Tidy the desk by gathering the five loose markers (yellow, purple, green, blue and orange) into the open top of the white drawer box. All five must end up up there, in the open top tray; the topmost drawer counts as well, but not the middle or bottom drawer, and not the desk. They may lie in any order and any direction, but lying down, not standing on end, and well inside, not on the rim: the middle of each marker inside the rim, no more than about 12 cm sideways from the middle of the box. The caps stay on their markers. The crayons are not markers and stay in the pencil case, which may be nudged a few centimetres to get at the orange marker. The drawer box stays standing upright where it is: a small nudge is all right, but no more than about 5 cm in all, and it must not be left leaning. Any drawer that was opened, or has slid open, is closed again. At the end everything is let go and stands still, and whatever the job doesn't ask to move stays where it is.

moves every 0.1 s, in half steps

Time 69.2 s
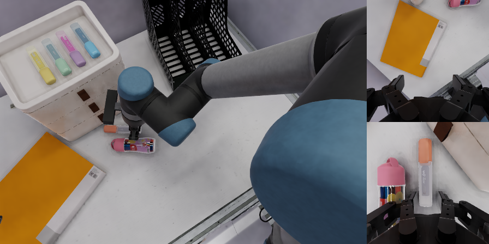C569 R461683315483598500502500600031 L412608248500600498599500487085

R501498494
R501496494500500500475
R501494496500500500478
R507492496500500500478
R516490497500500500478
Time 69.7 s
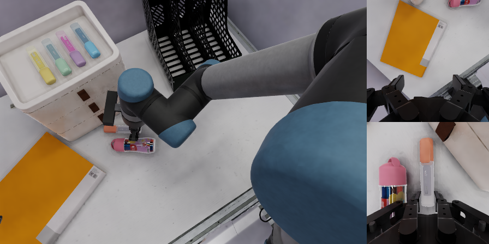C569 R461683314483598500502500600022 L412608248500600498599500487085

R518480498
R516468499
R514458499
R510450500
R510448500
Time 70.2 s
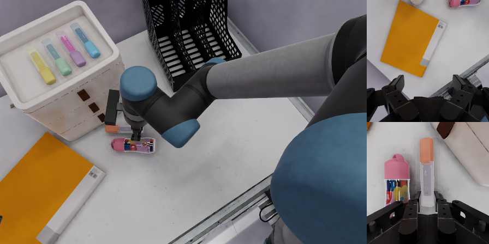C569 R464679314483599500502500600022 L412608248500600498599500487085

R516450497
R521452494
R527456492
R531458490
R532458489
